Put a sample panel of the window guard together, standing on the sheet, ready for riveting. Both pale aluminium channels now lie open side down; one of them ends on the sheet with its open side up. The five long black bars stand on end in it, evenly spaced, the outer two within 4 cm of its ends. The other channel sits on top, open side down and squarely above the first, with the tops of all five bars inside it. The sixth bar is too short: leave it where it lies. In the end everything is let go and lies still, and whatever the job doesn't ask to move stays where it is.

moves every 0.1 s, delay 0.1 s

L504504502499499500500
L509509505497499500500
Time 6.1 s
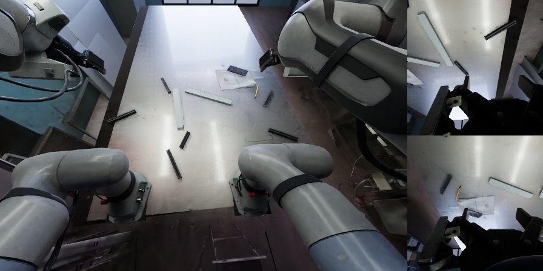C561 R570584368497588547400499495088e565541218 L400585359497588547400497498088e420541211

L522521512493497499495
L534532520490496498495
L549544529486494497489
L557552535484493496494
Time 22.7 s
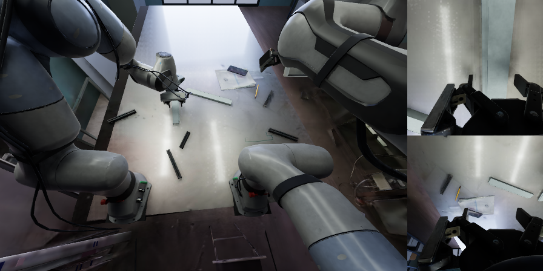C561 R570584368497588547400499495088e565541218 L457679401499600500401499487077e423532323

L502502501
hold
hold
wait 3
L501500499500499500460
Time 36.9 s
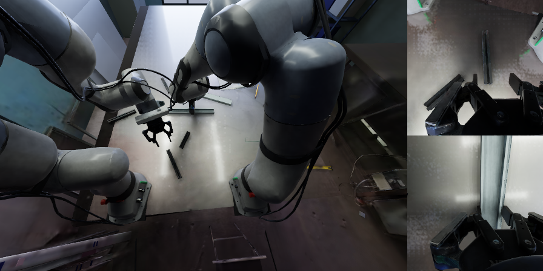C561 R486677391500600500495500600045e527532317 L455658320529577443411500454062e423515282

R501497498
R501499498
R501500498
R502501498
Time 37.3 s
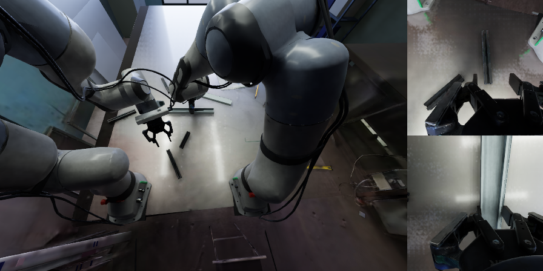C561 R486675391499600500496500600045e528531316 L455658320529577443411500454062e423515282

R502501498
R502501498
hold
hold
hold
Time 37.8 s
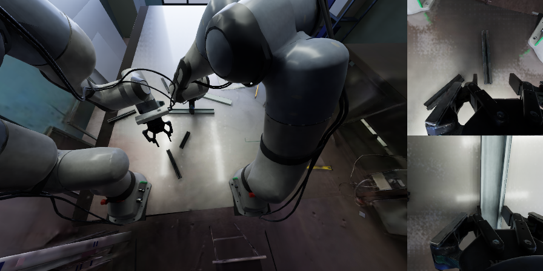C561 R487676390500600500496500600045e528531316 L455658320529577443411500454062e423515283

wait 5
R499503501 L502504497
R499505501 L503508494
R498508501501500499490 L507519486
R498510501 L512531478
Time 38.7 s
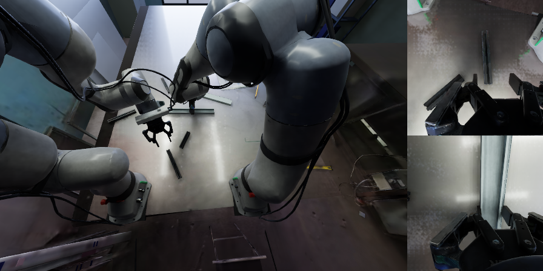C561 R487676390500600500496500600045e528531316 L455659320529576443411500454062e423515283

R497509501 L516541471
R497509502 L520547467
R496508502 L519542469
R496508502 L515535474
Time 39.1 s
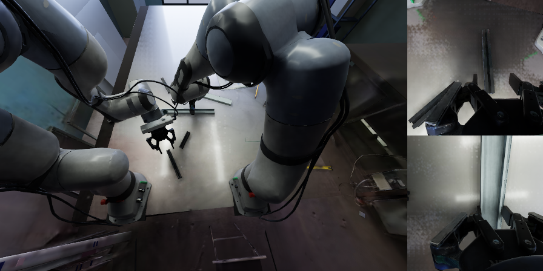C561 R487676390500600501496499600045e528531316 L459670311528576442411498454062e423516291

R496508502 L511525483
R496508502 L508517489
R496508502 L505510494503500499500
R497506503 L504506496503500499500
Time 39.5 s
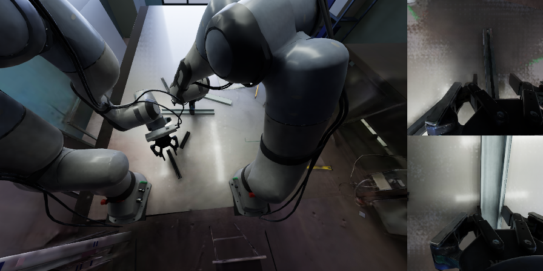C561 R487677390500600501496499600045e528531316 L460675308528575441411497454062e423518297

R498504504 L504504498503500499500
R498502504 L503504498503500499500
R499501503 L503504498503500499500
R500501502 L503504498503500499500
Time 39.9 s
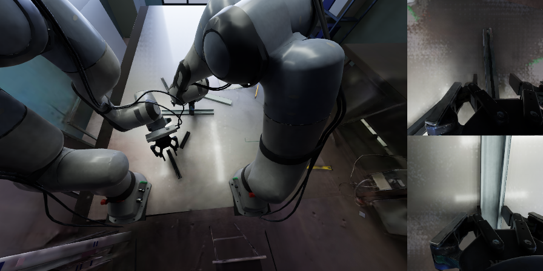C561 R486678390500600501496499600045e527532317 L461675307528575441411498454062e424518298

L503504497503500499500
L501503496
L499502497
hold
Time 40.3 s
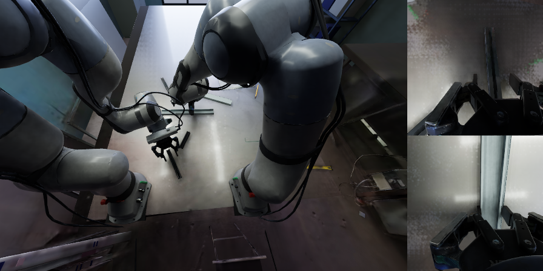C561 R486678391500600501496499600045e527532317 L462677307529576442411499454062e424518298

hold
hold
hold
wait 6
R501501499499500499540 L500498501500499500460
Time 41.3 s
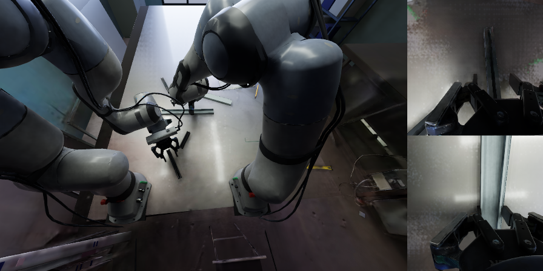C561 R486678391500600501496499600045e526532317 L461677307529577443411500454062e424518298

R501501499499500499540 L500498501500499500460
R500501499500500499540 L500498501500500500460
R499500500500500500536 L499498501500500500460
R496491501501500501523 L499498501500500500473
